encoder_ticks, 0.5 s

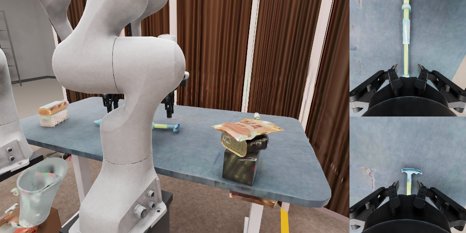R joints 23 14 -8 -137 1 152 43, 488 -128 84, 2 -3 -100, -96 -28 -1, 52. L joints -23 2 6 -153 2 156 11, 404 129 91, 2 1 -100, -96 -27 -2, 60. Camera -355 -527 393, 86 38 -33, 41 -91 0
2305,2207,1955,485,2055,3774,2537,52,1787,2074,2114,307,2068,3827,2173,60

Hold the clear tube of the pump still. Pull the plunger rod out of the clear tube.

2294,2217,1970,473,2094,3790,2525,52,1792,2130,2108,342,2036,3834,2209,60
